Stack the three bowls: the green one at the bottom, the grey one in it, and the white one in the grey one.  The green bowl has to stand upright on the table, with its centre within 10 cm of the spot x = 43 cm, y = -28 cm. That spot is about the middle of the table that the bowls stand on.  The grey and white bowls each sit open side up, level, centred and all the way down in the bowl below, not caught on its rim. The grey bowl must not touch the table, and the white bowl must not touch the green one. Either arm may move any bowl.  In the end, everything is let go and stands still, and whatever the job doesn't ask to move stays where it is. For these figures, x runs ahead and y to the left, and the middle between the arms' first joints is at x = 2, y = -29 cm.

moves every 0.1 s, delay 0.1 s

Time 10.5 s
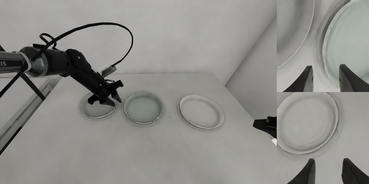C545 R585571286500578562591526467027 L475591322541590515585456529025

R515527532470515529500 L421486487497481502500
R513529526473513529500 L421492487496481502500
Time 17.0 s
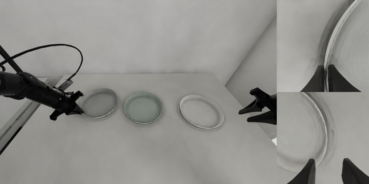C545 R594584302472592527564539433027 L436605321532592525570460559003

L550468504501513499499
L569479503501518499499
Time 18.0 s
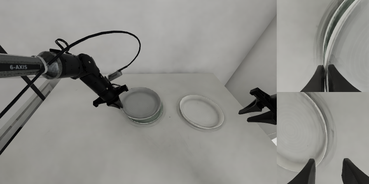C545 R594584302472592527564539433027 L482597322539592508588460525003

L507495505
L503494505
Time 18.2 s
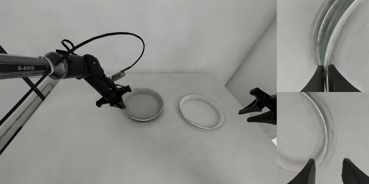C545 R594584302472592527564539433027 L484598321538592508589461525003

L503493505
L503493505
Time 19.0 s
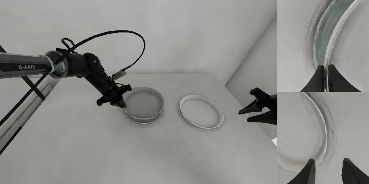C545 R594584302472592527564539433027 L484597322539592508589461524003

hold
hold
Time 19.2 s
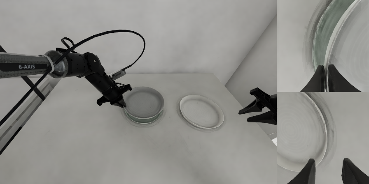C545 R594584302472592527564539433027 L484597322539592508589460524003

hold
L500503501500500501499
L500507502499500503499
L500513502499500504499
L500519502499500504499
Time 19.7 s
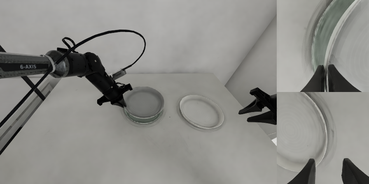C545 R594584302472592527564539433027 L485597323538592508589461524003

L499518501
L499515502
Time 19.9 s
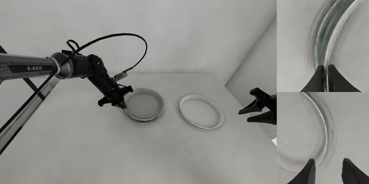C545 R594584302472592527564539433027 L485600323536593507590463525003

L498509502
L498507501
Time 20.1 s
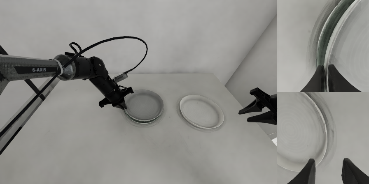C545 R594584302472592527564539433027 L485601323536593507590464525003

L498506500
L498506499
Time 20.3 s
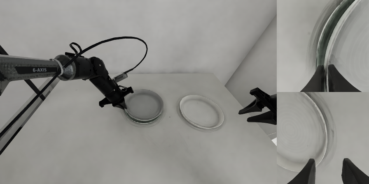C545 R594584302472592527564539433027 L485601323536593508590464525003

L499506499
L498506499
L498505499
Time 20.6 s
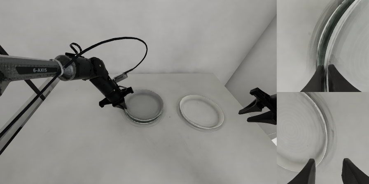C545 R594584302472592527564539433027 L485602323536593508590464525003

L499503499
hold
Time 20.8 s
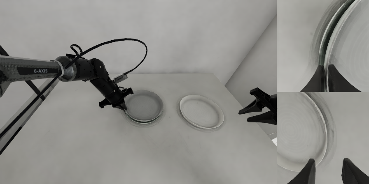C545 R594584302472592527564539433027 L485602323535593508590464525003

hold
hold
R498506502 L500500500500501500524
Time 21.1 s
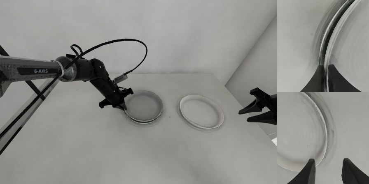C545 R594584302472592527564539433027 L485602323535593508590464525003

R496511503 L500500500500501500524
R492525506 L499497499500500500516
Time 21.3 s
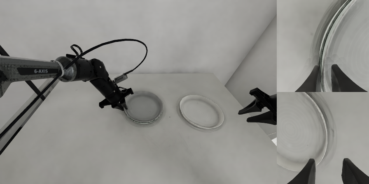C545 R593585302472592527564539433027 L485603323535593508590464525017

R489538510 L498493499
R488543512 L494483499
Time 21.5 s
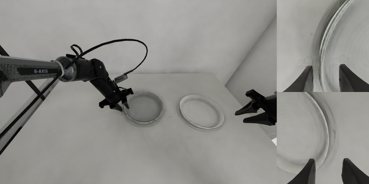C545 R592588303471592527564539434027 L485602323535593508590464524025

R489542512 L491474498
R492534511 L477462496499495500500
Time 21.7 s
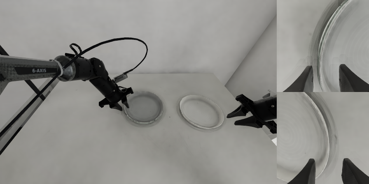C545 R589595305471592527564539433027 L484601323535593508590464524025

R494529509 L463454496499490500500
R496521506 L444454496499483500500
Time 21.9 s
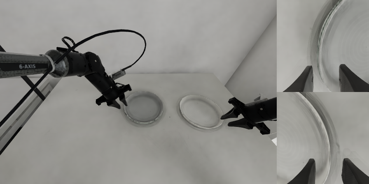C545 R588601307471592527563539433027 L482595323536593509590463525025

R497516504 L431460493499479500500
R498509501 L430474491498480501500
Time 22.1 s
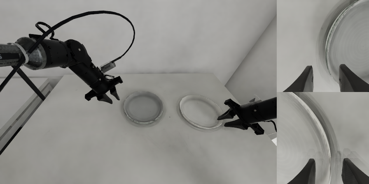C545 R587604308472592528563540433027 L473586323535593513587462533025

R499506500 L436484491497483501500
R500504499 L454495493497489501500
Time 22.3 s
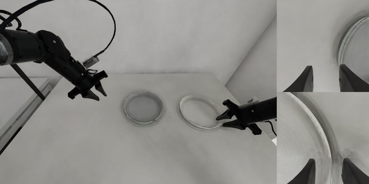C545 R587605308472592528563540433027 L461581322533593518582462543025

R500503498 L469502493497494500500
R500503498 L484505494497497500500
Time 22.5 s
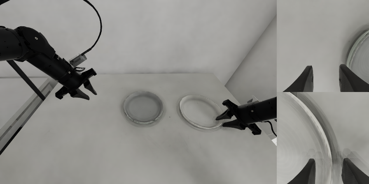C545 R587605308472592528563540433027 L454580321531593520579463548025

R500503498 L492505495
R500502498 L497503496
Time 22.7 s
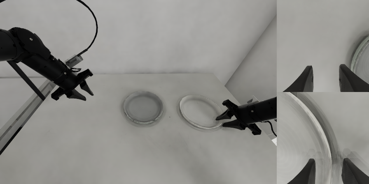C545 R587605308472592528563540433027 L452580321531593520579463549025

R500502499 L498503497
L499503497
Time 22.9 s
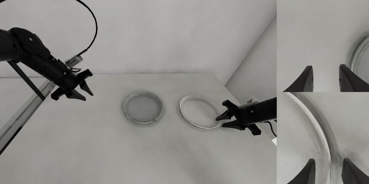C545 R587605308472592527563539433027 L451580321531593520579463550025

L499503497
L499503497
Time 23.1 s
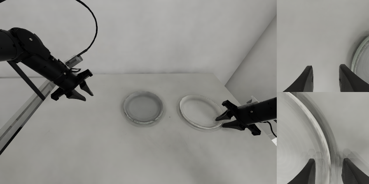C545 R587605308472592527563539433027 L451580321531593519579464550025

L500502498
hold
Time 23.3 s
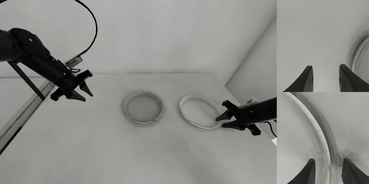C545 R587606308472592527563539433027 L451581320531593518579464550025

hold
hold
R501500500500500500474
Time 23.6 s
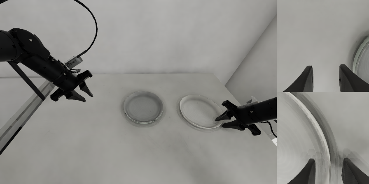C545 R587606308472592527563539433027 L451581320531593518579464550025

R501500500500500500474
R501500500500500500488
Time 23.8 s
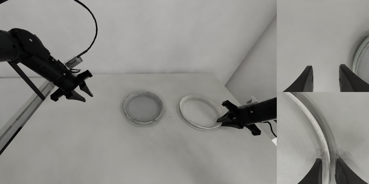C545 R587606308472592527563539433007 L451581320531593518579464550025

hold
hold
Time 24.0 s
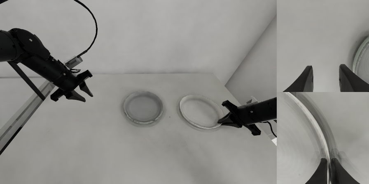C545 R587606308472592527563539433002 L451581320531593518579464550025

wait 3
R499495500
R498491501
R488479503500499500499
R478467506500497501499
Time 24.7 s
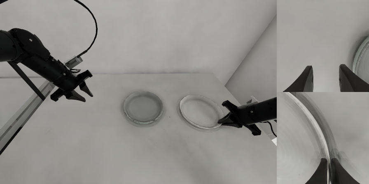C545 R587605308472592526564538433002 L451581320531593518579464550025

R454461514501491501499
R435461519501485501499
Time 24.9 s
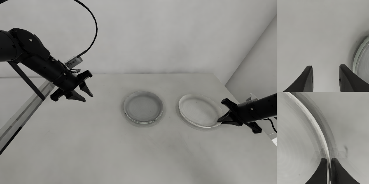C545 R583601308472593525566537435002 L451581320531593518579464550025

R421469522501480501499
R416475523501477501499
